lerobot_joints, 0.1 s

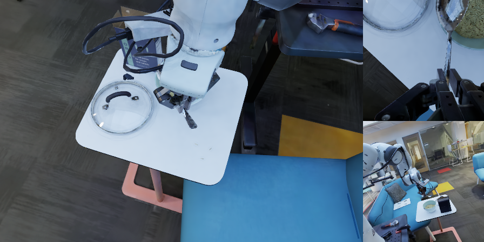R joints 19 51 31 -103 -50 144 -44, 442 472 134, 12 -1 -99, -84 -54 -9, 10. Camera 429 732 573, 3 -45 -89, -100 -7 1
{"j1.pos": 18.6, "j2.pos": 51.0, "j3.pos": 30.5, "j4.pos": -102.6, "j5.pos": -49.6, "j6.pos": 143.8, "j7.pos": -43.7, "grip.pos": 12}

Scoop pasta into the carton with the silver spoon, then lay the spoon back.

{"j1.pos": 21.8, "j2.pos": 44.3, "j3.pos": 25.2, "j4.pos": -108.1, "j5.pos": -51.7, "j6.pos": 147.4, "j7.pos": -25.3, "grip.pos": 0}
